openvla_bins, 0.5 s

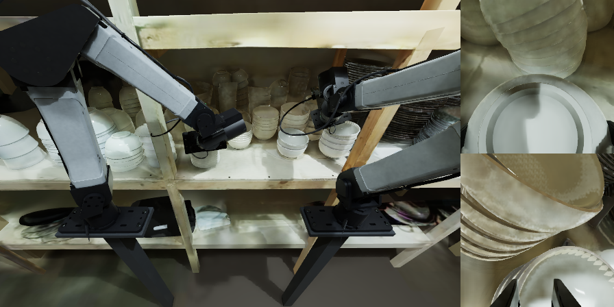R 350 -119 626, 43 0 90, 87 -29 -41, 23. L -94 -42 618, -23 -3 97, 96 -15 22, 87. Camera 427, 1 -79 -61

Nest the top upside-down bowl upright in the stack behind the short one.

122 123 113 140 128 128 104 132 119 123 128 128 127 156
